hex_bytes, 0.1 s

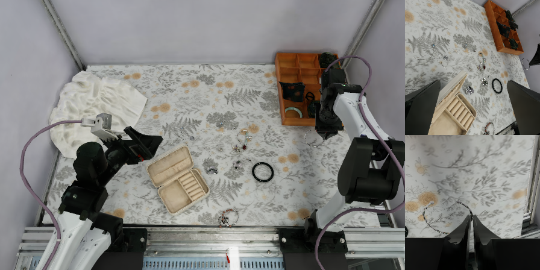R 388 844 495, 24 94 22, 96 -20 -19, 4. L -176 727 416, 45 20 87, 73 -64 -23, 92. Camera 971, -2 86 51, 100 2 0

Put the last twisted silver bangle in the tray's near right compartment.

85C85782081082678AFFF800800800800800800000
